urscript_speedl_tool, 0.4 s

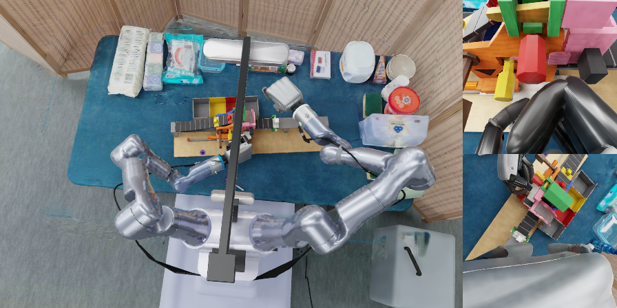R 139 1014 489, -28 96 9, -61 -24 75, 19, tips -10 101 115, -23 126 133, -28 81 85, -45 82 78, -63 85 73. L 30 1234 423, -4 70 71, 100 0 5, 22, tips -5 93 119, 14 118 145, 16 84 79, 34 89 74, 51 87 66. Camera 1304, 0 96 29, 100 0 0

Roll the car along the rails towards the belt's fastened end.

speedl(in_tool([0.000, 0.000, 0.000, 0.00, 0.00, 0.00]), a=5) # right
rq_move(193) # right
set_thumb([0.000, 0.000, 0.000]) # right
set_index([0.000, 0.000, 0.000]) # right
set_middle([0.000, 0.000, 0.000]) # right
set_ring([0.000, 0.000, 0.000]) # right
set_little([0.000, 0.000, 0.000]) # right
speedl(in_tool([0.000, -0.021, 0.000, 0.00, 0.00, 0.00]), a=5) # left
rq_move(207) # left
set_thumb([0.000, 0.000, 0.000]) # left
set_index([0.000, 0.000, 0.000]) # left
set_middle([0.000, 0.000, 0.000]) # left
set_ring([0.000, 0.000, 0.000]) # left
set_little([0.000, 0.000, 0.000]) # left
